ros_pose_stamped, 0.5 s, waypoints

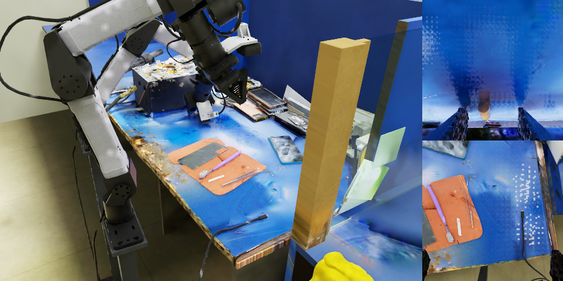R 273 -279 308, 49 -1 -87, -3 -100 0, 94. L 390 242 14, -6 53 -85, -100 -8 2, 40. Camera -76 -936 606, 36 79 -50, 91 -42 0
right_pose: {position: {x: 0.2729, y: -0.2791, z: 0.3082}, orientation: {x: 0.967, y: -0.015, z: 0.253, w: 0.002}}
right_gripper: {position: 0.0940}
left_pose: {position: {x: 0.3897, y: 0.2421, z: 0.0144}, orientation: {x: -0.703, y: 0.655, z: 0.211, w: 0.179}}
left_gripper: {position: 0.0404}

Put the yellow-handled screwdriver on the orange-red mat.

left_pose: {position: {x: 0.3941, y: 0.2428, z: 0.0121}, orientation: {x: -0.711, y: 0.648, z: 0.205, w: 0.178}}
left_gripper: {position: 0.0399}
